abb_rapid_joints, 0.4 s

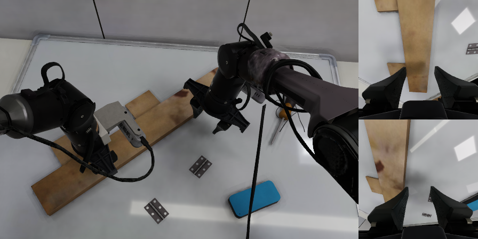R joints 29 123 -91 10 56 58, 369 -68 66, -2 18 -98, -58 -81 -13, 51. L joints -30 98 -52 6 47 12, 262 172 82, 5 5 -100, -73 -68 -7, 66. Camera 10 -23 704, 49 3 -87, 6 -100 0
T_ROB_R: MoveAbsJ [29.1,123.4,-90.6,9.6,56.4,58.5], vmax, fine, tool0;
T_ROB_R: g_MoveTo 50.9;
T_ROB_L: MoveAbsJ [-30.3,98.3,-52.2,6.4,46.6,12.0], vmax, fine, tool0;
T_ROB_L: g_MoveTo 65.7;

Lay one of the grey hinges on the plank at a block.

T_ROB_R: MoveAbsJ [31.3,119.4,-81.6,17.4,57.1,57.9], vmax, fine, tool0;
T_ROB_R: g_MoveTo 50.8;
T_ROB_L: MoveAbsJ [-40.8,99.3,-53.6,3.4,48.6,1.7], vmax, fine, tool0;
T_ROB_L: g_MoveTo 66.6;
